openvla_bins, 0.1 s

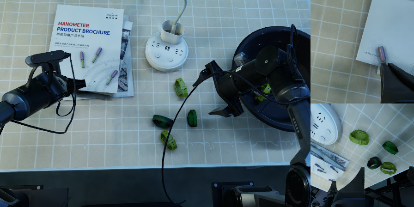R 135 -17 772, -48 28 83, 50 87 0, 78. L -266 -47 825, -20 -8 98, 97 -18 18, 5. Camera 851, 9 -31 -95

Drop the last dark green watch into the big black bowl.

113 134 134 126 123 105 203 131 134 124 120 134 149 0
